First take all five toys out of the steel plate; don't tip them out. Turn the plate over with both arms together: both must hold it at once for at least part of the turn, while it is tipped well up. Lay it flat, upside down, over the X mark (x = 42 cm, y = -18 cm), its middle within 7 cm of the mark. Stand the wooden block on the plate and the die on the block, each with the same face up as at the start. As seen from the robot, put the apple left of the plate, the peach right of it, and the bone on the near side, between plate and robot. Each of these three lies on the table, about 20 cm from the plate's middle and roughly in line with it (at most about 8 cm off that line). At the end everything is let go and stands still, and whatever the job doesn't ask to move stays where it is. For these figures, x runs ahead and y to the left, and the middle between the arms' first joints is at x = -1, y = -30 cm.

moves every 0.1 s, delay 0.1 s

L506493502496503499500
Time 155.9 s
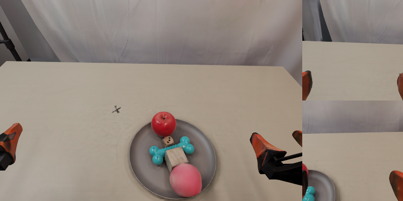C546 R569577300488525596599509510100 L423574299499516599600500501100

L512487505492507499500
L523477512485512499500
L531471518481515498500
L542470527477517499500
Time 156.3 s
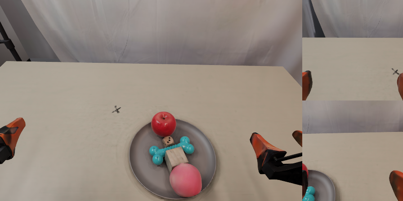C546 R569577300488525596599509510100 L427569302508527596600500492100

L550473533475519500500
L558483536475518502500
L561490536476516504500
L563501533477514506500
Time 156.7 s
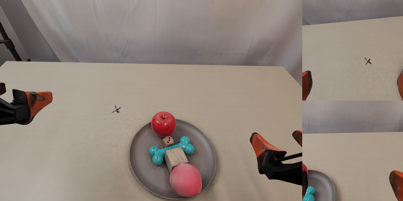C546 R569577300488525596599509510100 L444560313527552581596496471100

L564507530479513507500
L565514525481512507500
L565519521482512508500
L565525515484511508500
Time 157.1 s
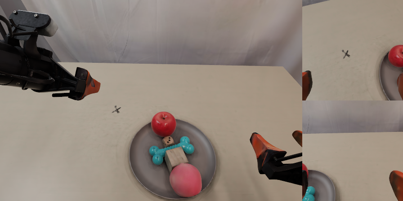C546 R569577300488525596599509510100 L466563324533572561590496457100

L565529511485510508500
L563535505486509509500
L561538502486509509500
L558541497488509509500
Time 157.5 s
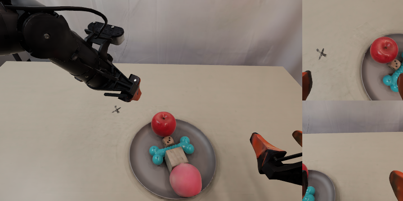C546 R569577300488525596599509510100 L488574328531584544585497447100

L555544494489508509500
L547541491491506508500
L539538490492505507500
L527530492494503505500
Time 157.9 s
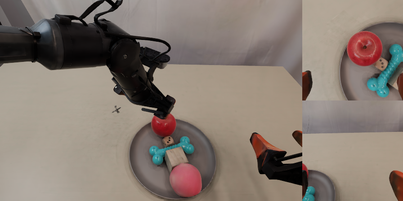C546 R569577300488525596599509510100 L505589327525592531579499439100

L518523495496502503500
L509512497
L505504498
L503499498
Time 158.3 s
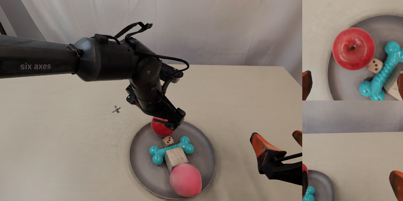C546 R569577300488525596599509510100 L510597326522594526577500437100

L503498498
L503498498
L503498498
L503498498
L503498498
L503498498
L502499499
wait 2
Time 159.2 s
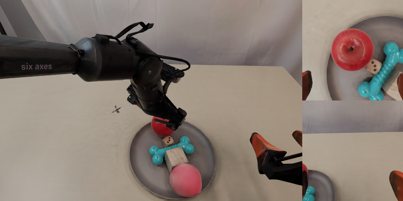C546 R569577300488525596599509510100 L511596325522594526577500437100

hold
L503509503
L505518508
L508533515
L510544520
L510543519
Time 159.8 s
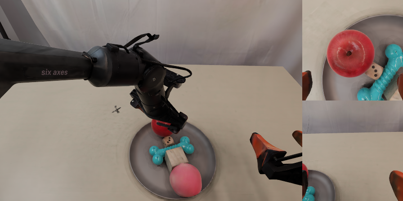C546 R569577300488525596599509510100 L513604327522594525577499437100

L509538517
L507526513
L506519511
L504513509
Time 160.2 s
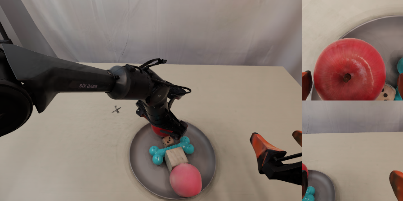C546 R569577300488525596599509510100 L515616331521594525578499437100

L503511509
L501506507502500499460
L500503506501500500460
L499500505501500500460
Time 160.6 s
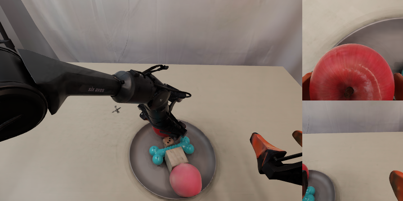C546 R569577300488525596599509510100 L517620332522594525578499437082

L499500504501500500460
L498500503501500500460
L498500503501500500460
L497494504
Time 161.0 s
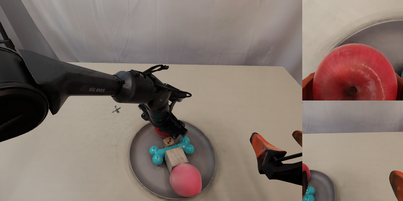C546 R569577300488525596599509510100 L517620332522594525578499437077

L497487506
L496475508
L496465509
L495465509
L496470507
